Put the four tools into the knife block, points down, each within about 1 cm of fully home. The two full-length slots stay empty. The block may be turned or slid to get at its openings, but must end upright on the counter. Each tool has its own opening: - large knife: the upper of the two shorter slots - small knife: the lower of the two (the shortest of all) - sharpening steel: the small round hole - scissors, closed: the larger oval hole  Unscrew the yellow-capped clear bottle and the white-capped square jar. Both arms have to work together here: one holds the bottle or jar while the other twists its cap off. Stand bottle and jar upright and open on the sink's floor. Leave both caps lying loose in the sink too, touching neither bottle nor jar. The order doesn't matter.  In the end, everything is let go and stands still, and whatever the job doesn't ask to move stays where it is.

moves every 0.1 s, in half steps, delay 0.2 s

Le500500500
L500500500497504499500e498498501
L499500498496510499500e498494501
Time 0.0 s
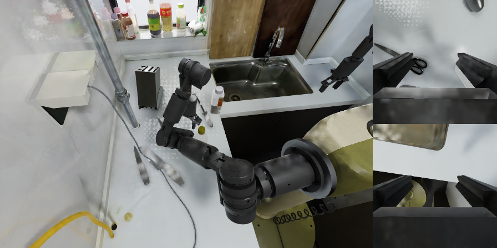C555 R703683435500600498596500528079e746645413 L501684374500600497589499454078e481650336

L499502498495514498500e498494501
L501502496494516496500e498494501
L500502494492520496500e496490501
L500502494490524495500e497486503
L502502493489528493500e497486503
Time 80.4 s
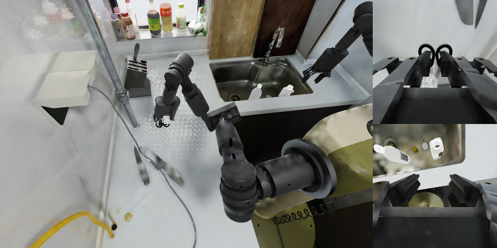C555 R673670440501599513600500497058e730622419 L471677375476595518404479482016e529652356

L467466545488542532490
L472466548488542532490
L476466548488542532490e471518489
L479464550486542532490e466518488
L481464549484542533490
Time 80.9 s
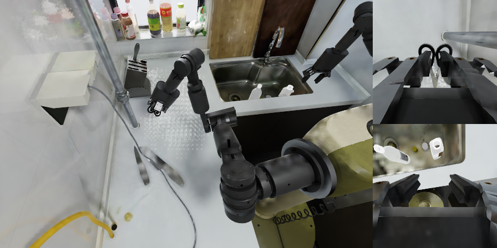C555 R673670440501599513600500497058e730622419 L461668387457587521416452525016e525655355

L485464549486540534490
L488464551486538534490
L488464553484538533490
L490462552483538536490e462508488
L495460553483538537490e459508485
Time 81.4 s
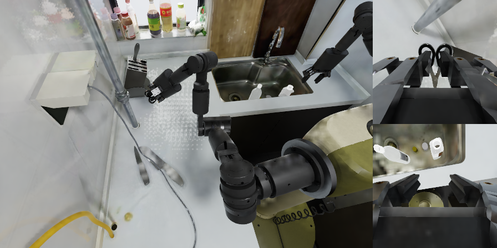C555 R673670440501599513600500497058e730622419 L457657401440574530452436560016e519658353

L495462553483536536490
L497462552483534536490
L499462553483536537490
L504462554482534540490
L503462552482532540490
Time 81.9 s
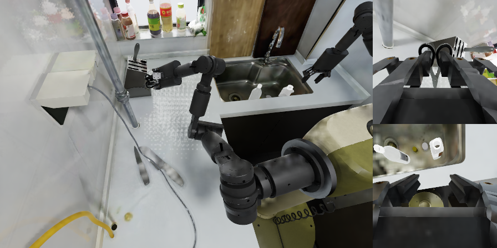C555 R673670440501599513600500497058e730622419 L455646416430557543500440580016e510660350

L505460551482532540490
L507460552482532540490
L509462552482532540490
L509462550482530540490
L511462549483528542490
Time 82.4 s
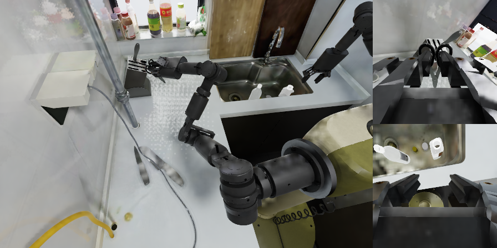C555 R673670440501599513600500497058e730622419 L457636430428538558546464581016e501660345

L512462549483528544490
L512462549483526544490
L514462546483526544490e466488482
L516462545484526546490e465486478
L517466545484524546490
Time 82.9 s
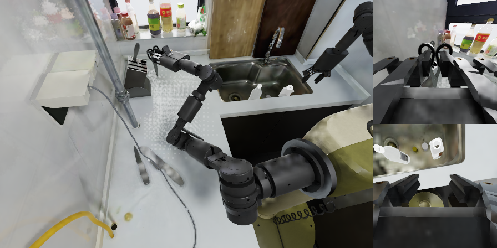C555 R673670440501599513600500497058e730622419 L461625444434520572574503567016e490657340

L512474540486522539490
L505480539488518534490
L501490521494508519490
L499496504
hold
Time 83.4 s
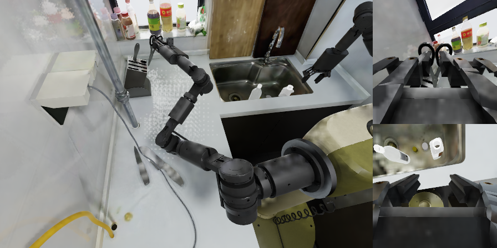C555 R673670440501599513600500497058e730622419 L464618455444508582578538549016e481652335

hold
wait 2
L489500517
L479502531501500497490
L476504536
L474502536
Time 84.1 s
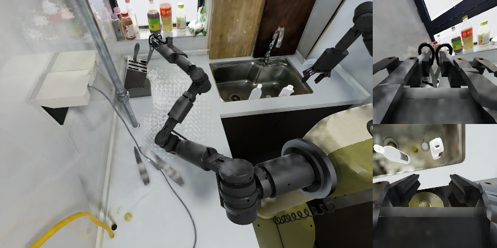C555 R673670440501599513600500497058e730622419 L462618458444507583578539549016e480651335

L474502534
L476504536
L476520523
L477532508
L479540501
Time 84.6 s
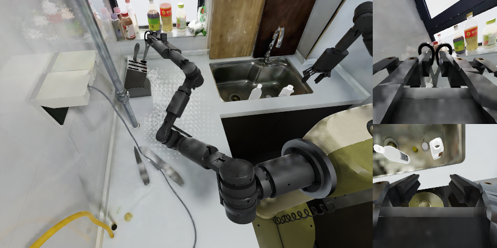C555 R673670440501599513600500497058e730622419 L455620467444507583578538549015e482649338

L480542498
L478548497502498499490
L475556496502496499490
L475560496503494501490e515542488
L475560496503494501490e518542490
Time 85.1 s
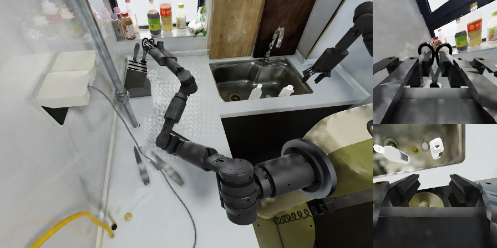C555 R673670440501599513600500497058e730622419 L450631467444507582578537550015e481654334

L477556495501496502490
L479552494500496500490
L489528498
L497506499
hold
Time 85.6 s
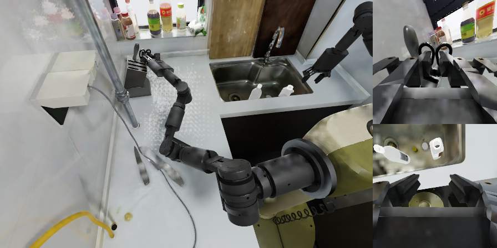C555 R673670440501599513600500497058e730622419 L443645466440505580576536554015e484662331

hold
L500500500500500500514
L500500500500500500510
L500500500500500500509
hold
hold
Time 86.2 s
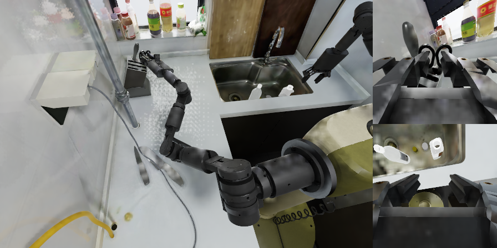C555 R673670440501599513600500497058e730622419 L443645466440505580575537555023e484663331

hold
hold
L513500483
L528498463
L526504447504492492500
L525506437509484484500
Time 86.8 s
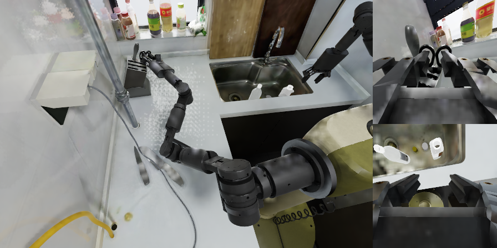C555 R673670440501599513600500497058e730622419 L445644463440505580575536555023e485664330

L509514434514472474500
L498518433518466466500
L498518431519464464500
L498520431521462463500
L499522429520462466500
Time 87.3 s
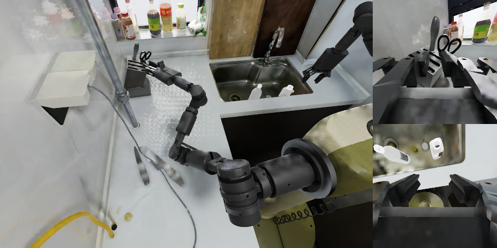C555 R673670440501599513600500497058e730622419 L448647446425511565566513574023e494672331

L498522427521464468500
L499526424521462468500
L501528422518460466500
L502528421519462468500
L500530420519460470500
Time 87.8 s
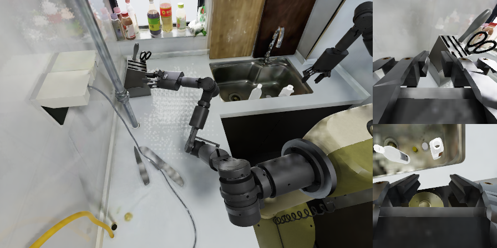C555 R673670440501599513600500497058e730622419 L447654425412528538533479592023e509673340

L499532418519458470500
L502530419519458470500
L503532416517458471500
L504532418518458473500
L503532416519454475500e489478510
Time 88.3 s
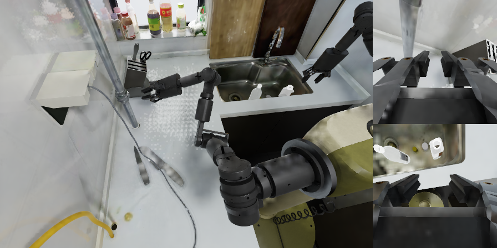C555 R673670440501599513600500497058e730622419 L447662402414550510487459590023e518670346

L501532417517454475500e477478508
L499532416515456476500
L501534417517454475500
L501532417515452476500
L499532418514452478500
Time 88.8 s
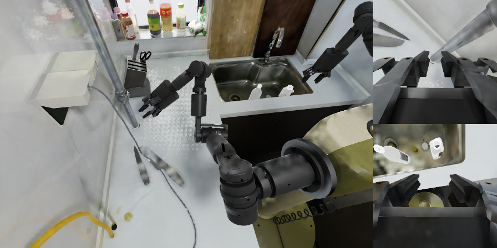C555 R673670440501599513600500497058e730622419 L447671379430570485441454566023e517665349

L499532418514452478500
L499534418514452478500
L500532420514450480500
L502532419512450481500
L502530421511450482500
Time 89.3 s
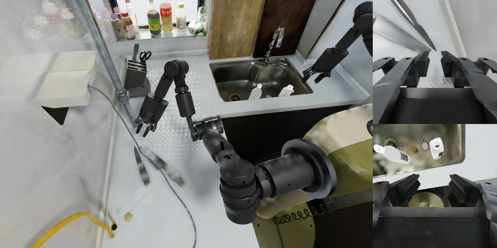C555 R673670440501599513600500497058e730622419 L447680357457585469410463524023e512660349

L503530423511450482500e476480498
L503532423512450481500e475480496
L505532422512448481500
L504524431509454484500
L503522442507460485500
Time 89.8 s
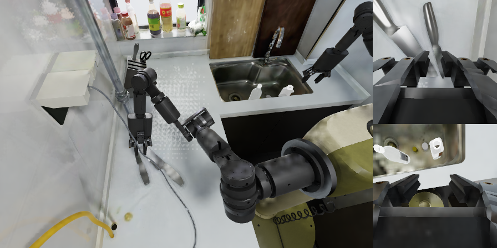C555 R673670440501599513600500497058e730622419 L448689335490594466405481475023e504657347

L502512470504480492500
L500504494e504494505
L500500500e507494508
hold
hold
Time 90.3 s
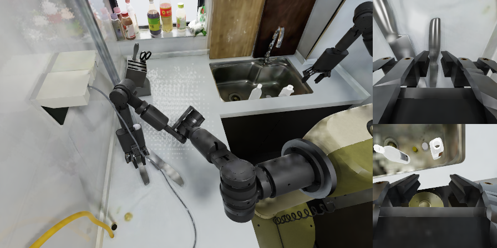C555 R673670440501599513600500497058e730622419 L449693325505595470412489453023e497655344

hold
L500500500500500500522
L500500500500500500522
L500500500500500500515
hold
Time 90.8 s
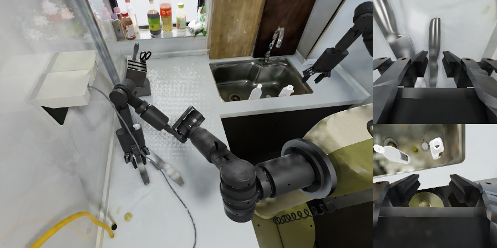C555 R673670440501599513600500497058e730622419 L449693325505595470412489453035e497655344

hold
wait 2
L505510490501500497500
L510522480504500494500
L510526480502498495500
L507526483502498495500
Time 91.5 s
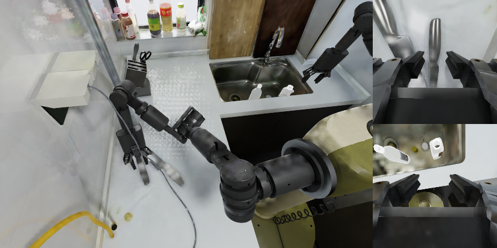C555 R673670440501599513600500497058e730622419 L449694324506595470412491454043e498655343

L505526490e513502506
L502524495e519498512
L500514500
hold
hold
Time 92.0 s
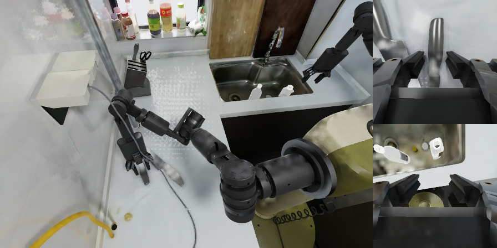C555 R673670440501599513600500497058e730622419 L451701321509596472412495453043e499658343

hold
L500500500500500500460
L500500500500500500460
L500500500500500500469
L500500500500500500471
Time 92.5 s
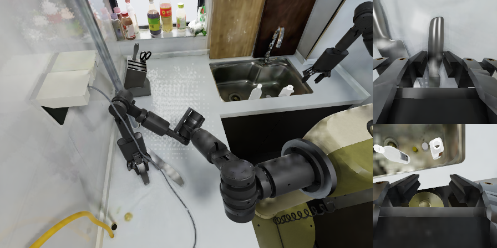C555 R673670440501599513600500497058e730622419 L451701321509596472412495453031e499658343

L500500500500500500471
L500500500500500500471
L501482508
L501462516
L511466545500508500490
L520480569500516500490
L525490580500524500490
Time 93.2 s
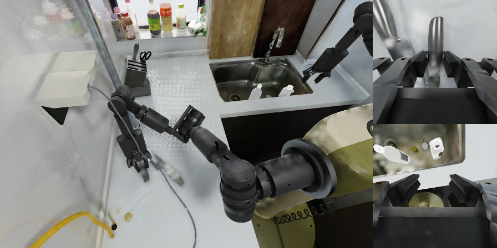C555 R673670440501599513600500497058e730622419 L451696324509596472411495454030e500655345

L529496585500528500490
L532500588500530500490
L532500586500530500490
L532500586500530500490
L532498586500530500490
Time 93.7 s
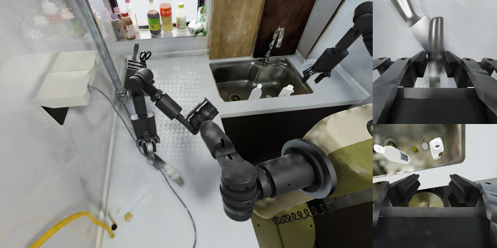C555 R673670440501599513600500497058e730622419 L459694345502595470403494476030e511650352

L532498586500530500490
L531498584500530500490
L531498584502528499490e511484509
L532498586502528499490e503484508
L525510572500526500490
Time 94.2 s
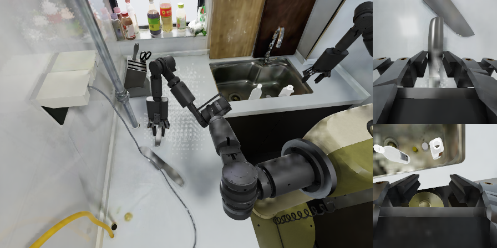C555 R673670440501599513600500497058e730622419 L467694369493595471400494504030e521645357

L521524554499520498490
L510528528500510500490
L503532509e489528491
L501520502e487522492
L502506499
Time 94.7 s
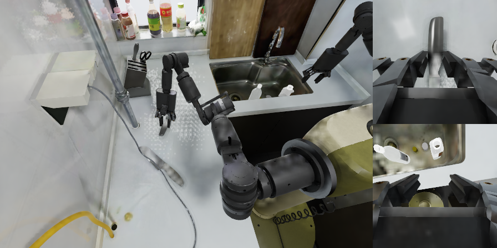C555 R673670440501599513600500497058e730622419 L472699384489596473402495521030e522643358

hold
hold
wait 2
L500500500500500500518
L499500498500500500518
L500500500500500500517
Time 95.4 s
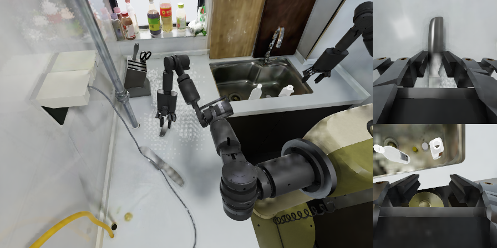C555 R673670440501599513600500497058e730622419 L473701384489596473402495521030e521646357

L500500500500500500507
hold
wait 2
L500498500511500496500
L500498500521500493500
L499496498533500491500
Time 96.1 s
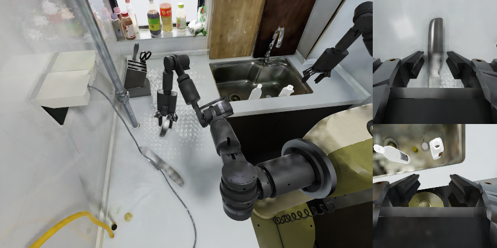C555 R673670440501599513600500497058e730622419 L472700384489596474402495521045e521647357

L501496496542500488500e497552478
L499496496549498488500e489552474
L499500498549502488500
L499504496546500486500
L501508496546500486500
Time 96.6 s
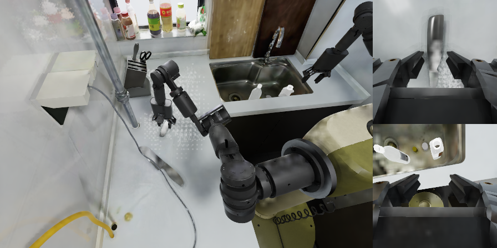C555 R673670440501599513600500497058e730622419 L472699383499599510402497521045e521657353

L499506498537500490500
L499506498525500492500
L501502497513500495500
hold
hold
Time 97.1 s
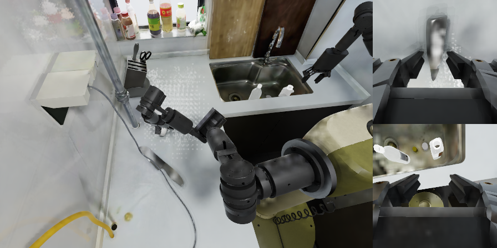C555 R673670440501599513600500497058e730622419 L472701382509590542402500521045e520663349

hold
hold
L501500502500502500460
L503500501500502500460
L502482499500502500466
L500462500500502500471
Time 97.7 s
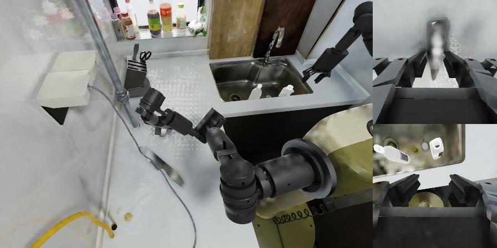C555 R673670440501599513600500497058e730622419 L472701382509590543402500521032e520663349

L501442502500500500471
L501432502500500500471
L498440501
L498450501e491458516
L498474501e499474511
